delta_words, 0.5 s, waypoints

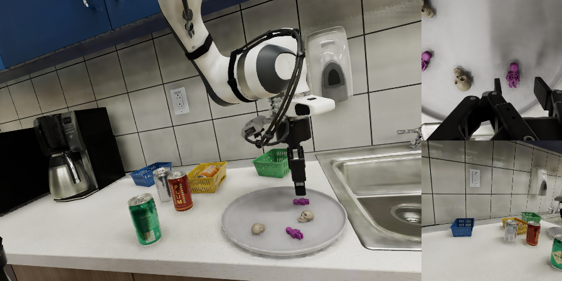R 166 238 499, -1 100 0, 32 1 95, 44. Camera 287, -3 17 98, 98 20 0

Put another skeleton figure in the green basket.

R right 1 down 33 cw 1 tipright 1 close 6
